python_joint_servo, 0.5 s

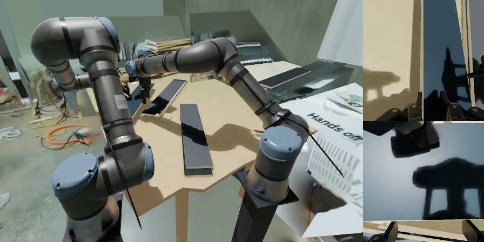R joints -53 -145 -50 -73 92 -35, 744 93 43, 1 5 -100, 94 -33 -1, 88. L joints -74 -129 -87 -42 52 22, 777 206 72, 31 -56 -77, -28 -82 49, 29. Camera -401 111 584, 83 -18 -53, -22 -98 0
right.servo_j([-0.930, -2.524, -0.875, -1.278, 1.606, -0.603])
right.gripper.move(0.088)
left.servo_j([-1.300, -2.259, -1.521, -0.740, 0.900, 0.388])
left.gripper.move(0.029)

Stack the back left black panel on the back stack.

right.servo_j([-0.972, -2.508, -0.893, -1.257, 1.611, -0.623])
right.gripper.move(0.087)
left.servo_j([-1.363, -2.307, -1.439, -0.759, 0.900, 0.351])
left.gripper.move(0.028)
